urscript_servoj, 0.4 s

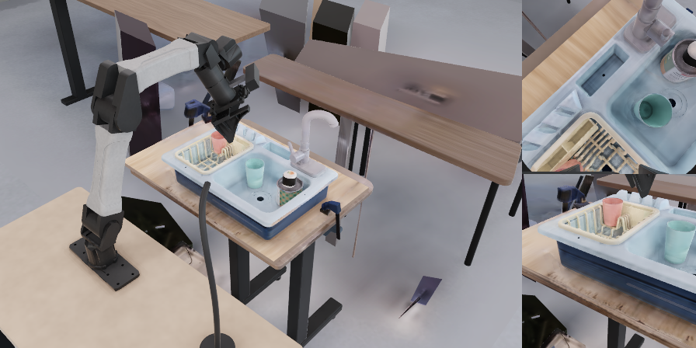R joints 3 110 109 -70 21 45, 409 -12 149, 33 -35 -88, -72 -70 1, 63. Camera -373 -860 881, 58 55 -60, 69 -73 0
servoj([0.0503, 1.9187, 1.9077, -1.2187, 0.3724, 0.7820])
rq_move(39)

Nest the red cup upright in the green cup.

servoj([0.2002, 1.9793, 2.0235, -1.3361, 0.4312, 0.9394])
rq_move(46)
